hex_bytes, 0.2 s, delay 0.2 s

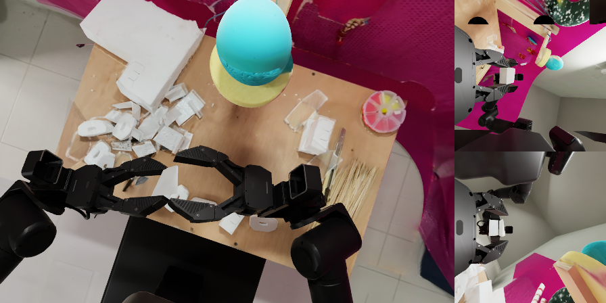R -92 476 -29, -93 -31 17, 2 43 90, 75. L -116 500 -41, 97 -23 9, -2 -42 -91, 48. Camera 749, 0 100 4, 100 0 0

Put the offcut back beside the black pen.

8018018028008017FCA4F806800800800800800A6E
